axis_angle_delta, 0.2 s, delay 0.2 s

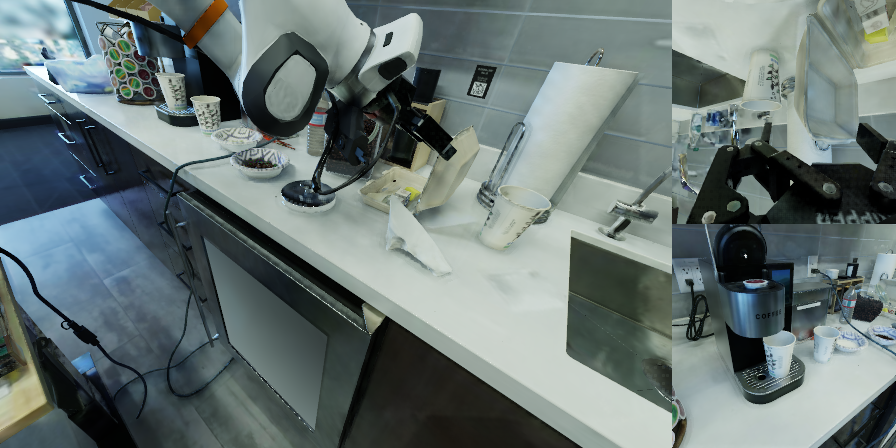R 683 -531 185, 69 -48 -53, 57 82 0, 88. Camera 207 -676 326, 66 47 -58, 63 -77 10

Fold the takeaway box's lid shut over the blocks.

position: 2.3 0.5 2.6; rotation: 0.00 0.06 1.00 19.4; gripper: 8.8
